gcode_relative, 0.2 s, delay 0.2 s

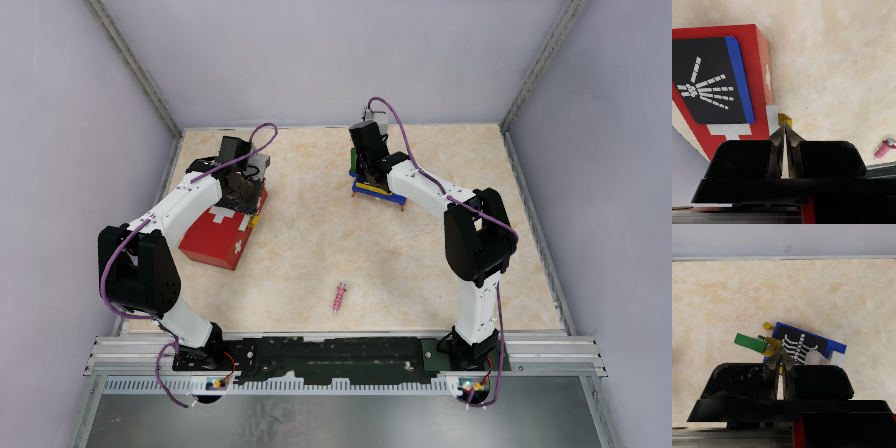R 495 -88 131, 81 -1 -58, -3 -100 -2, 0. L 358 229 98, 38 -9 -92, -28 -96 -2, 0. Camera -107 -19 862, 48 3 -88, 0 -100 -3

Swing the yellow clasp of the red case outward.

T1 G91 G1 X-16.5 Y-6.4 Z13.5 A-0.7 B1.1 C0.0 S0.0
T2 G91 G1 X-0.3 Y0.2 Z-12.3 A0.2 B0.7 C-0.1 S0.0
